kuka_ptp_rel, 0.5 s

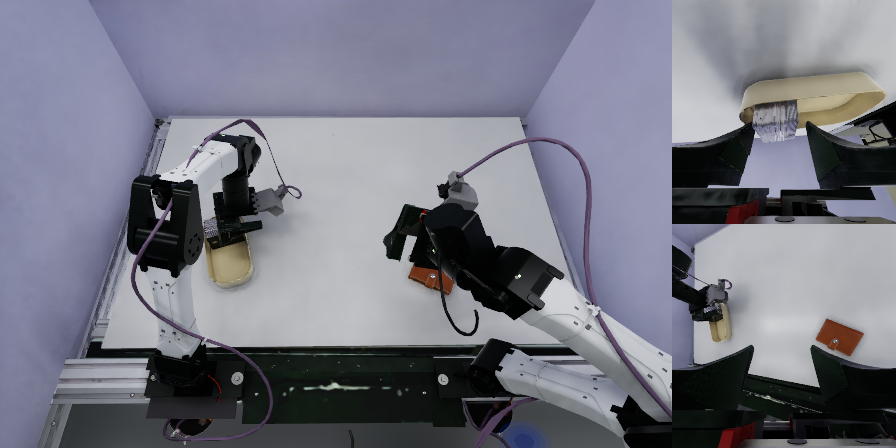R joints 46 54 53 -39 23 45, 222 -132 213, 77 25 -59, 2 -93 -36, 86. L joints -10 122 94 -74 -6 62, 344 289 46, -18 15 -97, -95 -29 13, 77. Camera -111 11 849, 50 0 -86, 0 -100 0

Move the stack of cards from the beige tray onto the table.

L: PTP_REL {A1 0.05, A2 -0.34, A3 0.03, A4 -0.37, A5 -0.02, A6 0.06}
L: GRIP(24.9)
